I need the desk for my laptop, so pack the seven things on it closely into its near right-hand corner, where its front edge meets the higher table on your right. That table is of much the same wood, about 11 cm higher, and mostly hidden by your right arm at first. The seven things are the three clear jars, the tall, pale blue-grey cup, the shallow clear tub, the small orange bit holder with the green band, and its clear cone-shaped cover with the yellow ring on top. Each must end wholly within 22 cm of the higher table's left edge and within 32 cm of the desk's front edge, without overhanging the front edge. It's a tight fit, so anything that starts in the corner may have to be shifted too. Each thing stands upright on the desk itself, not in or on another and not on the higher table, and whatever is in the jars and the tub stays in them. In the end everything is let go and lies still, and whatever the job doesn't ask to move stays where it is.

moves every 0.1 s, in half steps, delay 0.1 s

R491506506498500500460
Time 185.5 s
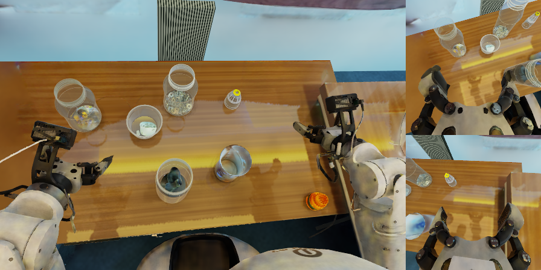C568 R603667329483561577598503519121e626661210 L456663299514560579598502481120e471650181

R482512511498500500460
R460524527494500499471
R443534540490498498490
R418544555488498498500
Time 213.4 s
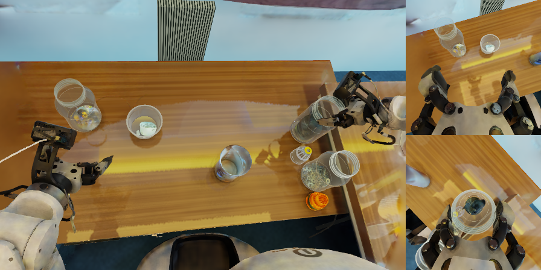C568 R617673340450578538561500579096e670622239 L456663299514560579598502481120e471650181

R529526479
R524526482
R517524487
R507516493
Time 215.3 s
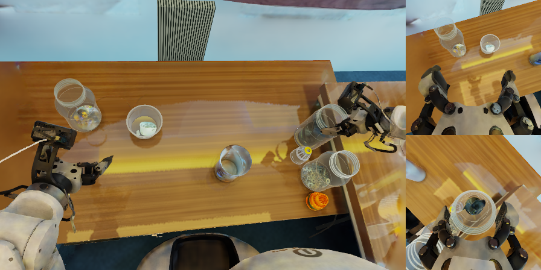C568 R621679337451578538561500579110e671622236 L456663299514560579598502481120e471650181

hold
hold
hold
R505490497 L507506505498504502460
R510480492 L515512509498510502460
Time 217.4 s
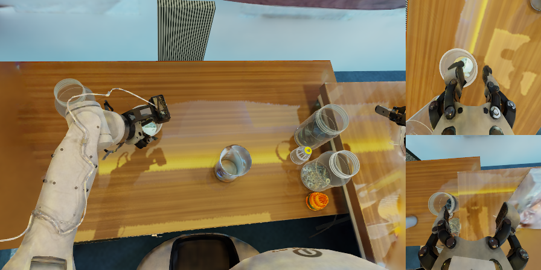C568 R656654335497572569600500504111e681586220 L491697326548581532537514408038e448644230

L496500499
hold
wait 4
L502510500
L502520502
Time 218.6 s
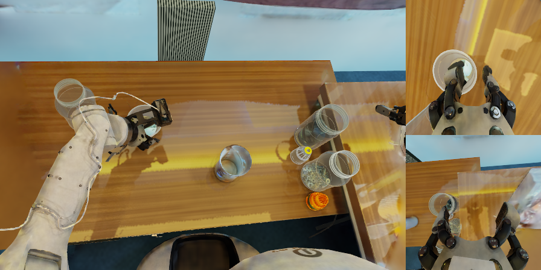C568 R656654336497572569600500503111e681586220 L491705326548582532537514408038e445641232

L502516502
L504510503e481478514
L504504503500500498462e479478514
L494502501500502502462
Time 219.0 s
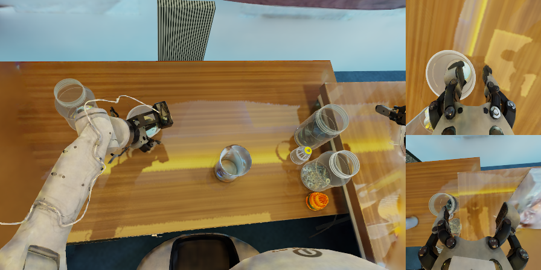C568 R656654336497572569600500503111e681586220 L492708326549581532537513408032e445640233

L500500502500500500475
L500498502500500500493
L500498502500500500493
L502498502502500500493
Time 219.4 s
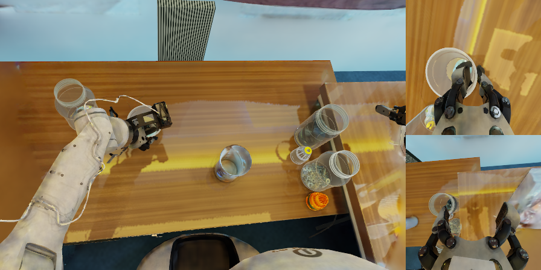C568 R656654336497572569600500503111e681586220 L491708326548582531537514408008e443638234

hold
hold
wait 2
L504490501
L509480504
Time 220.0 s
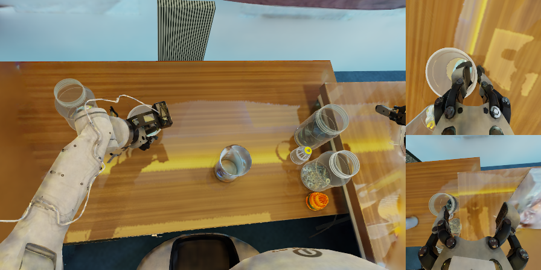C568 R656654336497572569600500503111e681586220 L492707326548582532537514408008e443638234

L532462515500502500493
L553448521500506500493e499480535
L596442530502510498493e516484552
L613454529504514503493
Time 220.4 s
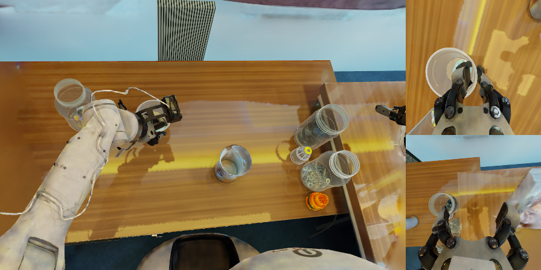C568 R656654336497572569600500503111e681586220 L501699330549582530534513407008e446637240

L638466526502516498493
L642472524500516498493
L641482520500516498493
L641486518502516498493e577492562
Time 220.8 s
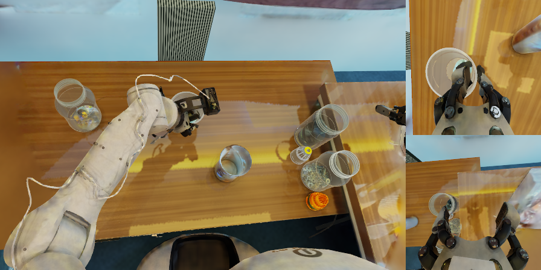C568 R656654336497572569600500503111e681586220 L525695333552582525525513404008e457638250

L639492510500514500493e580486557
L640492504500514500493
L640496492500514500493
L638500483502514500493
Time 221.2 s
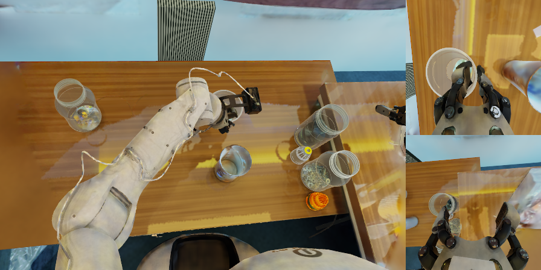C568 R656654336497572569600500503111e681586220 L556694335555582519514513402008e476636261

L636506472502514500493
L634510462500512500493
L619518457500510500493
L605522454500508500493
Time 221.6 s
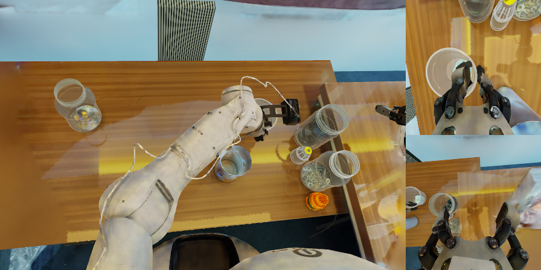C568 R656654336497572569600500503111e681586220 L579695329556581516507514401008e491635264

L577528460
L562528468500504500493
L537526479
L522518484
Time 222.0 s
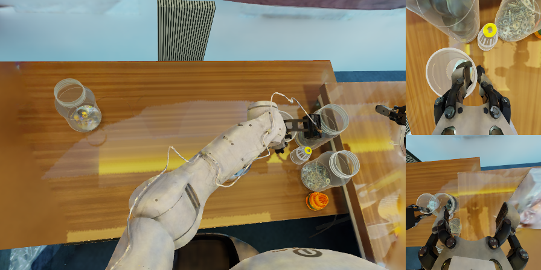C568 R656654336497572569600500503111e681586220 L594700322556581514504514401008e503634263

L509508494
L505504497e501494506
hold
hold
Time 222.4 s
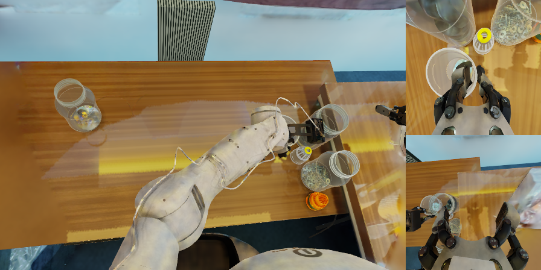C568 R656654336497572569600500503111e681586220 L596702320557581513504514401008e505634263

L497500504
hold
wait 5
L507508495498500500493
L512516490496502499493
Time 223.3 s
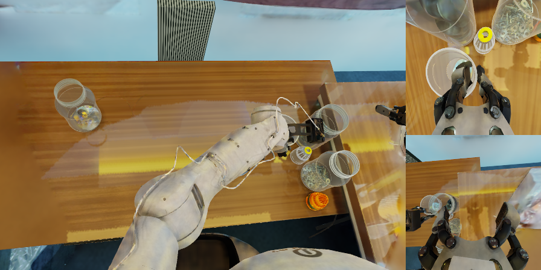C568 R656654336497572569600500503111e681586220 L596703321556581514504514401008e505633263

L517520485
L519520486
L512516490
L505514493
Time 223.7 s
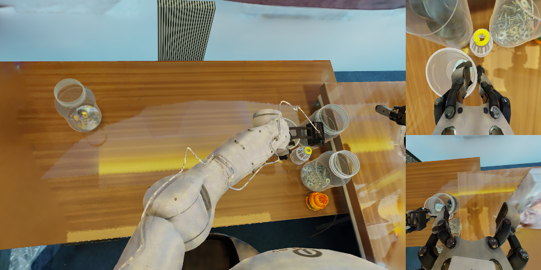C568 R656654336497572569600500503111e681586220 L599706319557581512503513401008e508632262

L503508496
L503504496
L505500497
L503500496
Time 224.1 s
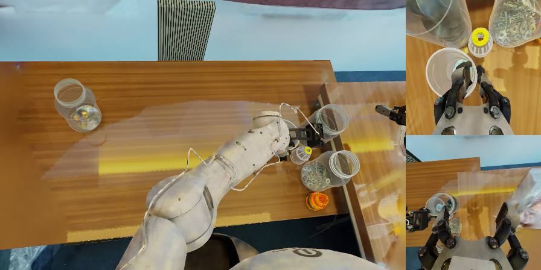C568 R656654336497572569600500503111e681586220 L599708319557582512503512401008e509632262

L505498497
L505500497
hold
hold
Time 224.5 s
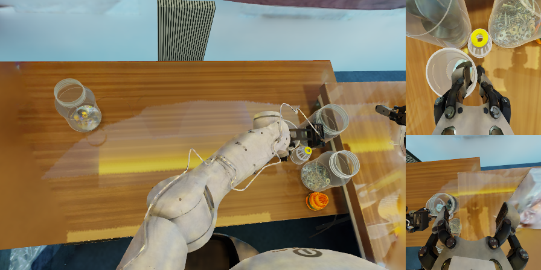C568 R656654336497572569600500503111e681586220 L599708318557582512503512401008e510632262

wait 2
L500500500498500500519
L500500500498500500519
L500498502500500500515
hold
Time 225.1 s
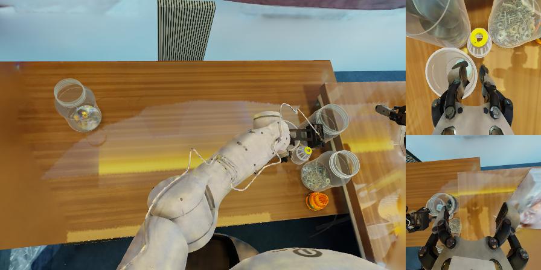C568 R656654336497572569600500503111e681586220 L599708318557582511503512401024e510632262

hold
hold
hold
L496488499
L494476499
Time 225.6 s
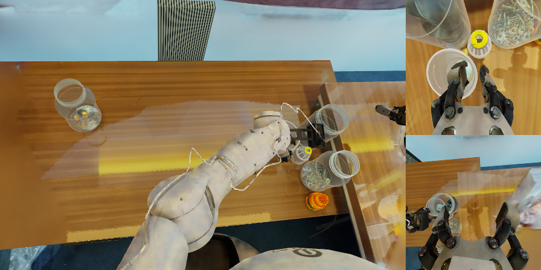C568 R656654336497572569600500503111e681586220 L599707318556582512503512401026e508632262

L487454493498498498500
L482438490
L465418481498494498540
L453404470496490499540
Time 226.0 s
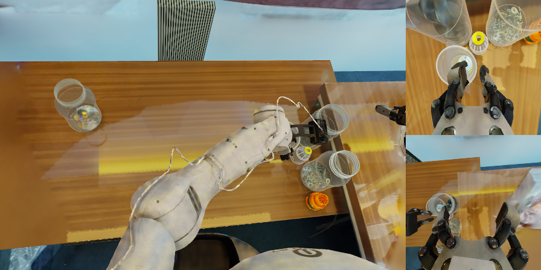C568 R656654336497572569600500503111e681586220 L595697317556582512505511401032e501635262

L429408465495488495540
L415416465495486493540
L393444466493484493540
L389456463494484489536
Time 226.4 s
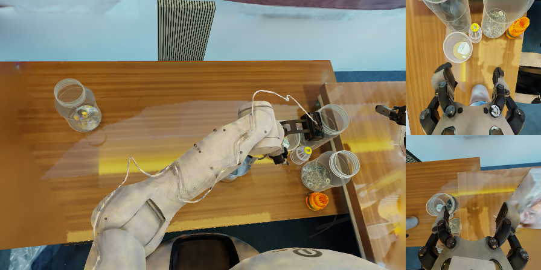C568 R656654336497572569600500503111e681586220 L580680310557581514514506401092e484641257

L386486467496482491520
L394506469498484491508
L416524471497488493500
L435534479496492497500
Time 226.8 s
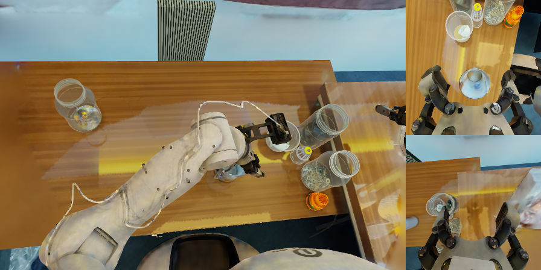C568 R656654336497572569600500503111e681586220 L559677305560578518526503403119e465645246

L460528484
L473522491498498500500
L489510494
L496506497
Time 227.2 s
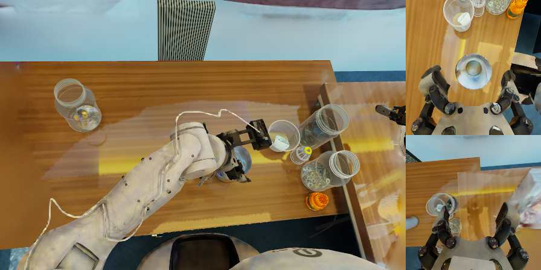C568 R656654336497572569600500503111e681586220 L551682302561577519529501404119e458645239

hold
hold
L502508498
L506516499
L509530498
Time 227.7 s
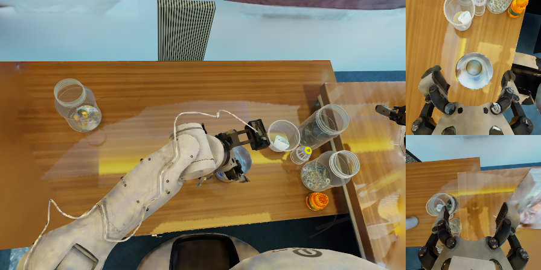C568 R656654336497572569600500503111e681586220 L551683303561577519529501404119e458646239

L509538496
L507534495
L505526495
L505518497
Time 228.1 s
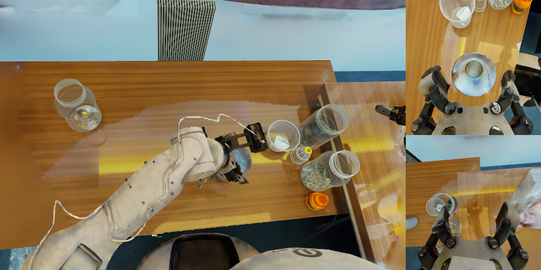C568 R656654336497572569600500503111e681586220 L553688303561577519529501404119e459647238

L503514496
L503508496500500500460
L501504496500500500460
L503502495498500500469
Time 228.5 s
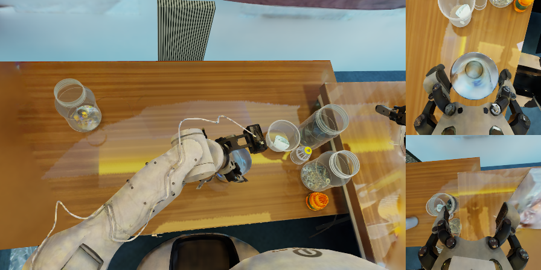C568 R656654336497572569600500503111e681586220 L553690303561577520529502404101e459647238

L501502496498500500477
L501502496500500500477
L500502498500500500477
hold
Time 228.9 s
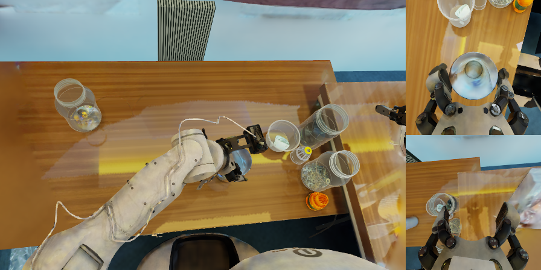C568 R656654336497572569600500503111e681586220 L553690303561577519529501404101e459647238

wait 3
L505492497
L507484495
L526466493
L542450492
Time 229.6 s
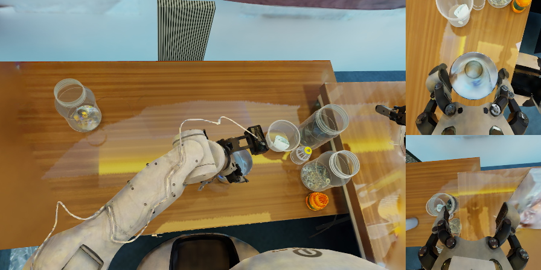C568 R656654336497572569600500503111e681586220 L554689301560578519529500404101e460647238

L578446489
L600454490
L616472491
L619488495
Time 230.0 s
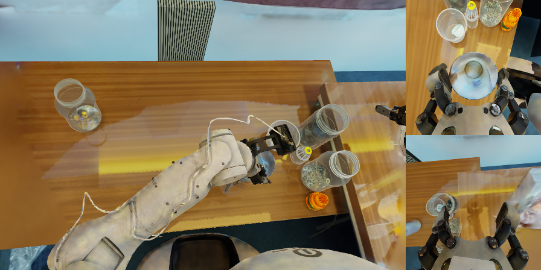C568 R656654336497572569600500503111e681586220 L572681299561577519530501404101e473648244

L606504503
L594510509
L568516516e565496511
L554514515e554494507
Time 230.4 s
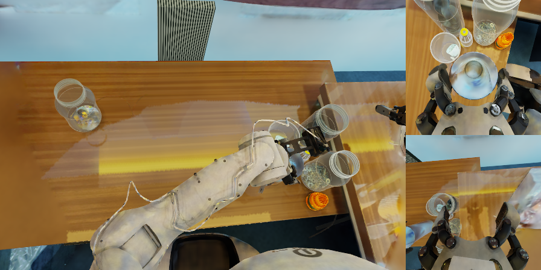C568 R656654336497572569600500503111e681586220 L591683300560577519529501404101e487648248

L534510513
L520506510
L511502506
L505498503
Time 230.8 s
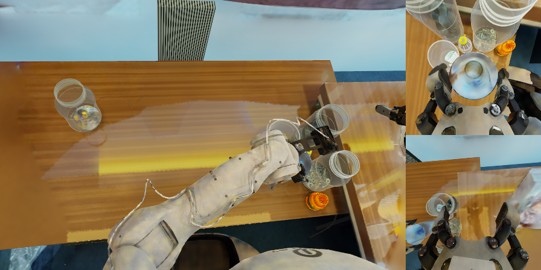C568 R656654336497572569600500503111e681586220 L595686302561577519529500404101e493648249

L502494502
L502494502
L502494502
L502494502
L502496502
hold
